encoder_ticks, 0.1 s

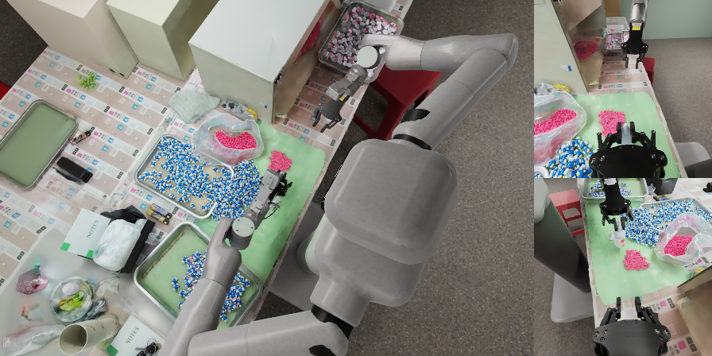R joints 89 108 -126 -105 39 -19 57, 220 -327 109, 18 75 -64, 97 -23 0, 26. L joints -73 39 115 -112 -58 -1 -7, 256 -109 105, -2 -91 -42, -100 2 0, 15. Camera 147 189 1106, 14 -26 -96, -88 -48 0
3062,3280,619,850,2497,1831,2696,26,1222,2490,3354,772,1389,2035,1963,15

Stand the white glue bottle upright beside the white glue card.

3062,3280,619,850,2497,1831,2696,26,1245,2478,3366,799,1406,2015,1965,0
